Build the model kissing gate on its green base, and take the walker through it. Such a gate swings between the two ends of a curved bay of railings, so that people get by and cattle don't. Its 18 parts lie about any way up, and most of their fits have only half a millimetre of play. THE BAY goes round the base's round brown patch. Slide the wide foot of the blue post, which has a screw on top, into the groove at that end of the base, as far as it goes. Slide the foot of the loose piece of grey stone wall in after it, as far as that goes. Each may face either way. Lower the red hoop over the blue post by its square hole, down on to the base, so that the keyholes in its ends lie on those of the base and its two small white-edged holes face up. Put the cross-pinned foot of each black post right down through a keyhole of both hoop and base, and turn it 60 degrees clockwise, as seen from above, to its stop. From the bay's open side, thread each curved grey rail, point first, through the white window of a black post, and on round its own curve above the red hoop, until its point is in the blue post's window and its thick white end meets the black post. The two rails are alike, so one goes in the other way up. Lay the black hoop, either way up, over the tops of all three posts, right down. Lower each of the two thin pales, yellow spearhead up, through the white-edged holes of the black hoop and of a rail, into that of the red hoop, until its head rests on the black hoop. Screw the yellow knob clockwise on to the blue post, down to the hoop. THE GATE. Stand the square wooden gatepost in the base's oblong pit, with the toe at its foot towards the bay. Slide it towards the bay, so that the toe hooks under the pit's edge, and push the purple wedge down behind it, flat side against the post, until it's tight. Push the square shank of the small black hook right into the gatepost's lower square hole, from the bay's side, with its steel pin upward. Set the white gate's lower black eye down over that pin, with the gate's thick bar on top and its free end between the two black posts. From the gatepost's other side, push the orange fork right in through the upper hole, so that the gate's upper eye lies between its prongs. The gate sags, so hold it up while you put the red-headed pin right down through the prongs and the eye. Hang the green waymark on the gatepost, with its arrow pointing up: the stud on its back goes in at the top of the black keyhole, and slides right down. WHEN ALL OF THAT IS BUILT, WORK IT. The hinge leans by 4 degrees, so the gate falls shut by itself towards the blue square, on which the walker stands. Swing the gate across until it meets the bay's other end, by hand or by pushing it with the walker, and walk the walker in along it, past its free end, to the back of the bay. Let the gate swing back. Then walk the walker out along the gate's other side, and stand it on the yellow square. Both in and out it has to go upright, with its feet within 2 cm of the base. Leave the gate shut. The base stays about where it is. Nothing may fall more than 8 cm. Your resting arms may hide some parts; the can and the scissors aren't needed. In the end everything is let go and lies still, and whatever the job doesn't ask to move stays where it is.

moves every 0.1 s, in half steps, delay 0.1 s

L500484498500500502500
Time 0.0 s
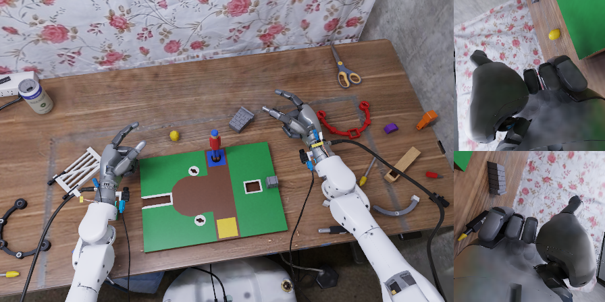C563 R534715396403497526477459412095e594696262 L441721373588486546468552579095e424694232

L499466496499500504500
L493430481496506522500
L490404466494510537500
L486394449493516554492
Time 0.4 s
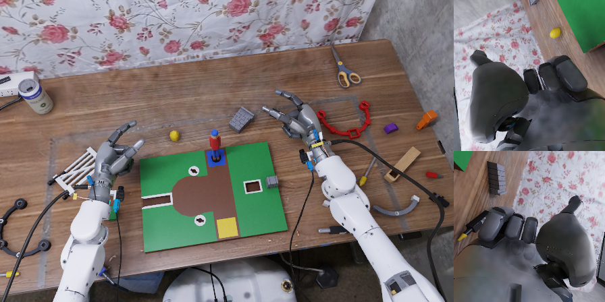C563 R534715396403497526477459412095e594696262 L439713370590497544464552577095e415689226

L490404438489520563492
L487428431488520569489
L489442431490522569492
L490462429488524569489
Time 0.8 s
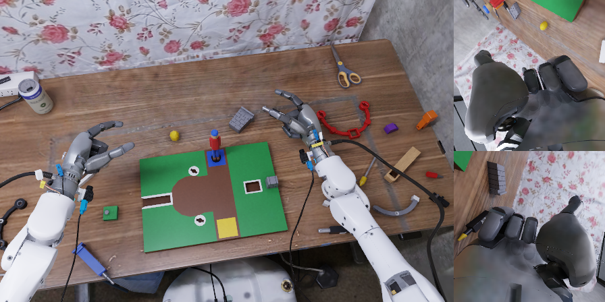C563 R534715396403497526477459412095e594696262 L435697358586542531453539579081e395668216

L488470429488524569492
L487480431491526567489e483418469
L487488431493526568492e498466465
L483494432493524564490
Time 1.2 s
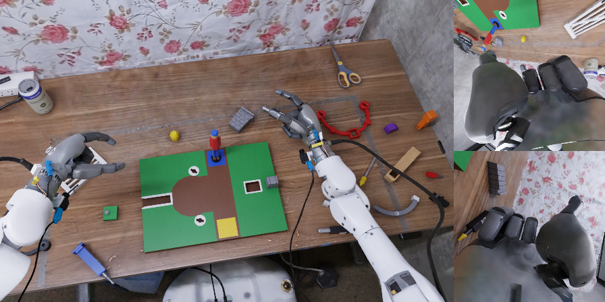C563 R534715396403497526477459412095e594696262 L431694343557581512452521585063e387646211

L485496433495528564493
L485508433497532564492e506508463
L487518431498532562495e509518461
L489530431498532560490
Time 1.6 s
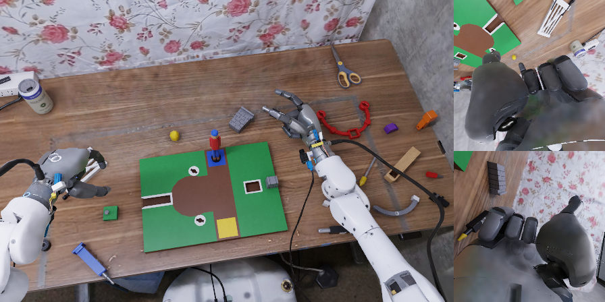C563 R534715396403497526477459412095e594696262 L426695330512599502465502594049e388644203

L491534432498536560492
L488546429498538559500
L486552429501540557500e521522437
L486564429501542555500e526522429
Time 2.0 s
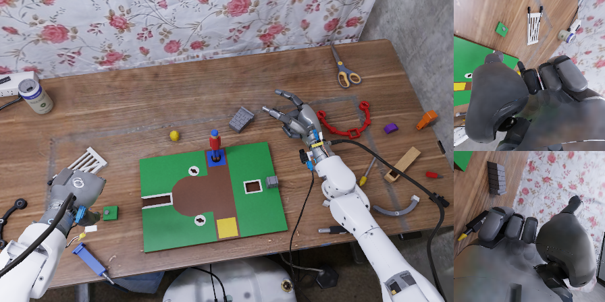C563 R534715396403497526477459412095e594696262 L422702317467594506493491599039e390646193

L489572431503544553500
L489582431504544549500
L489588431503542543500
L487598435504542539500
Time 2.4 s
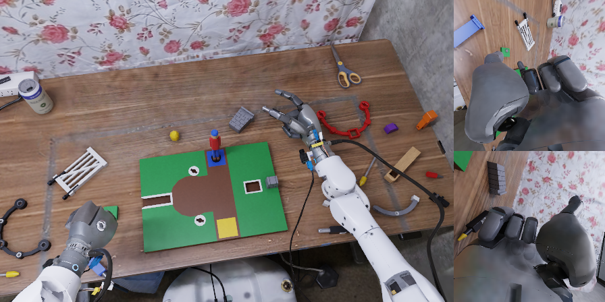C563 R534715396403497526477459412095e594696262 L417715305437572528529489595039e395648180

L484608437504542537500
L483612444501534531500
L482612450502530525500
L485596469501522516500
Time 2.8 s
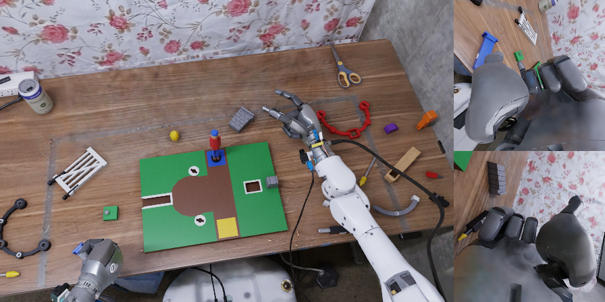C563 R534715396403497526477459412095e594696262 L414733296431551551557496582039e398647174

L486584477498514510500
L489552494501508506500e502526511
L490536496e505522505
L496518499
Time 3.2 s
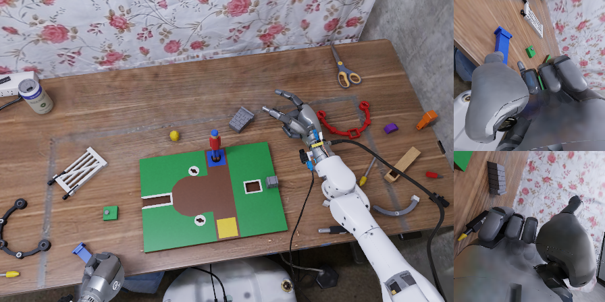C563 R534715396403497526477459412095e594696262 L411747293433546558565500576039e398650176

L500506502
hold
hold
hold
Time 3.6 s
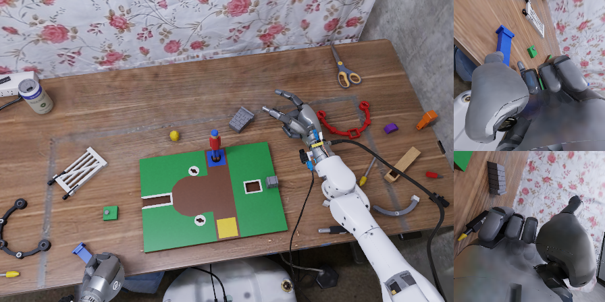C563 R534715396403497526477459412095e594696262 L411749293433546558565500576039e398651177

hold
L494504497498504500500
L487508494496506497500
L478512500496504497500
L474516508496502497500
L473516518
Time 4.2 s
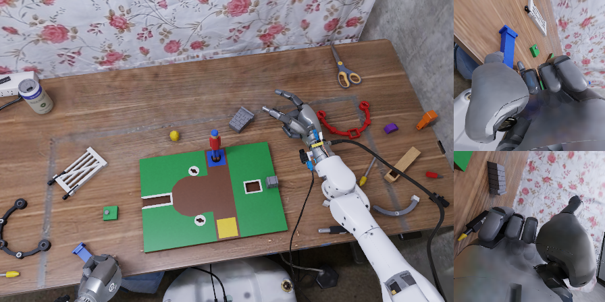C563 R534715396403497526477459412095e594696262 L409751293436549559567500574039e397651178

L474516520
L479516517
L484514513
L488512512
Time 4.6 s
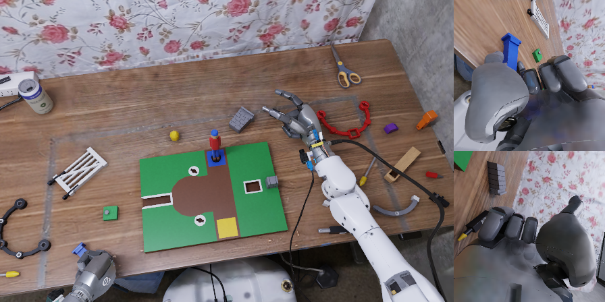C563 R534715396403497526477459412095e594696262 L404754296436549559568500574039e396653181

L490508511
L495504505
hold
hold
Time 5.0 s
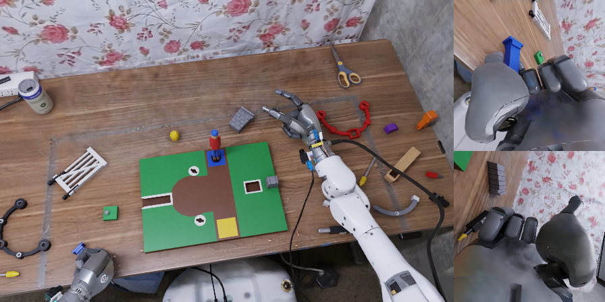C563 R534715396403497526477459412095e594696262 L403755298436549559568500574039e396655183

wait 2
L500498502
hold
L498498502500500500463
L500498502500500500463
L498498502500500500482
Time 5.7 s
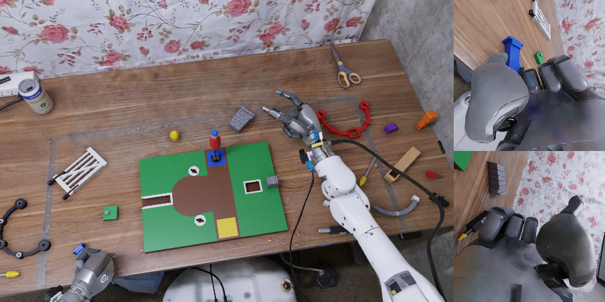C563 R534715396403497526477459412095e594696262 L403755298436550559568500574022e396655183

L498498502500500500482
L498498502500500502482
hold
hold
hold
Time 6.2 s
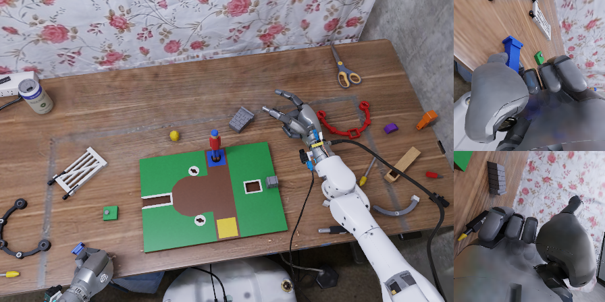C563 R534715396403497526477459412095e595696262 L402755298436549559568501574022e396654183

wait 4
R498484498 L500486500
R496468497498498498500 L500472500
R483436483495488491500 L502462502
R469412468492480485500 L499458504500498498490
R441408443495470479476 L506452513497492483490
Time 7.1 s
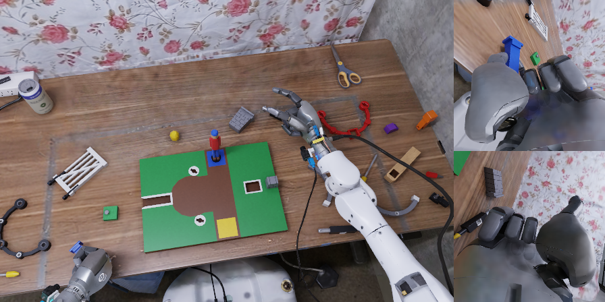C563 R531708394402503521480456412095e601693261 L403750298436550558568501574022e395651182

R419418426496464477476 L510446522494488473490
R405446413495466481478 L517446541491482458490
R401460410500468486488 L524454553485474445490
R397492404501472492475 L524462565485474443490
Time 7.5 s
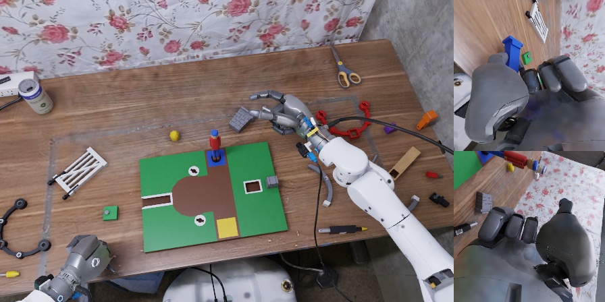C563 R515694379401517498494455411060e611686262 L407741302446570546557490582022e394649183

R397512404503476496479 L521474566485474445490
R397534404500478500489 L520492560483474442490e492536561
R398546406499480504500 L523502557481474442490e498548560
R404562409497486506500 L526508561482472440490
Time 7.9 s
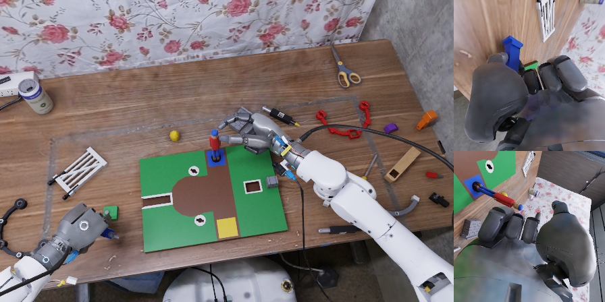C563 R495696361404520482508457410032e609688261 L414736314475593528533481592022e392654195

R409572414495488505500 L528510562482472440490
R423580424491490505500 L529522556480472440490
R437580439491494503500 L533528556480472440490e531580558
R457574456492496501500 L538534553481474444490
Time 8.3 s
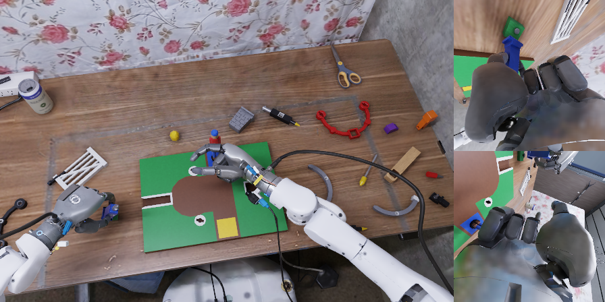C563 R479709346405516475516455412031e602694257 L420738326515598513505486599022e394665207

R467564466492496501500 L538534553485476447490
R483546483 L532536540489482460490
R491532490 L530540527491488472490
R497516495 L524530516494494485490
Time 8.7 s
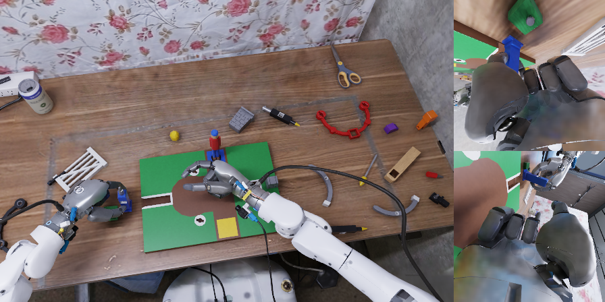C563 R473720341405514473517452414031e597697255 L427745335545589508487498599022e401678216

R496506497 L517522509499496492490
R496500497 L507510505
L506504501
L504502501
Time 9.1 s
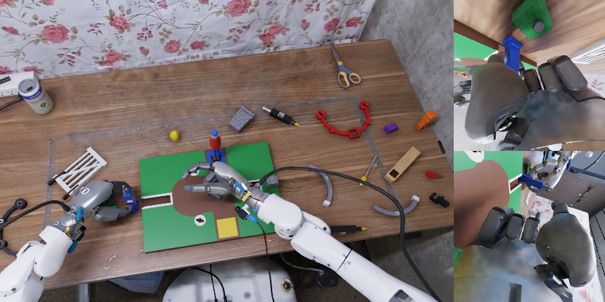C563 R473722341405514473517452414031e597697255 L430748336549587508485500599022e404681218

L504502501
L504500501
L504500501
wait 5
L502498498502502498490
L504494499505502497490
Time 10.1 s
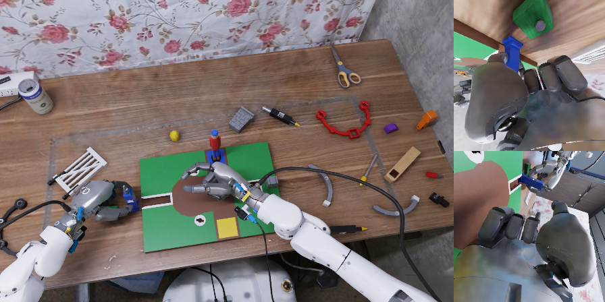C563 R473722340405514472518451414031e596697255 L430748336550586508485499599022e404681219

L502492498505500495490
L500492498505500495490
L498496498
hold
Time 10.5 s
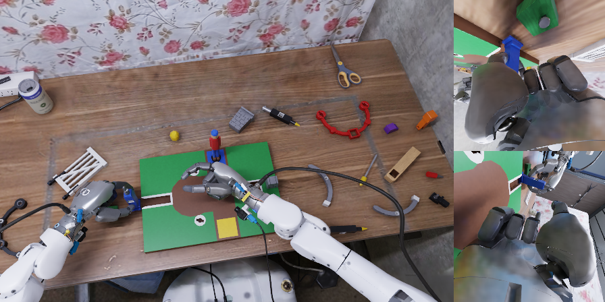C563 R473722340405514472518451414031e596697255 L431747336552584510486497599022e404681219

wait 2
L502498500
L504498501
L508498501
L510496502
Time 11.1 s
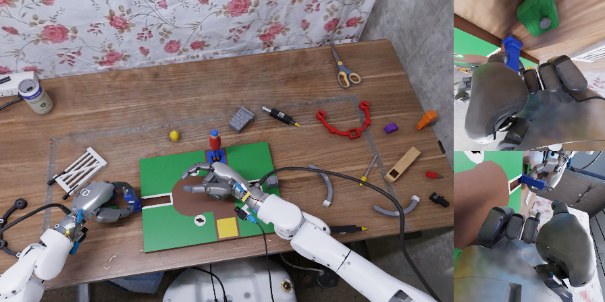C563 R473722340405514472518451414031e596697255 L431747336553584511486497599022e404681219

L512496502
L512498502
L512498502503502496490
L512500500503502494490
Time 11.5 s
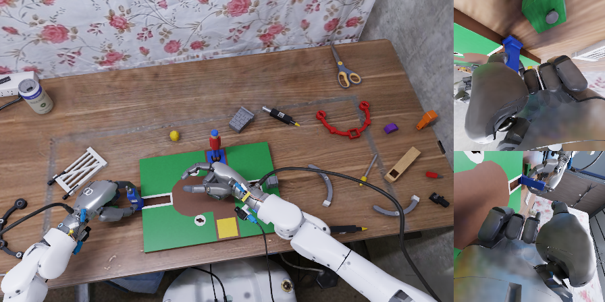C563 R473722340405514472518451414031e596697255 L434747336553584511486496599022e405682218

L512502502
L512500502501500496490
L512498502
L510498502
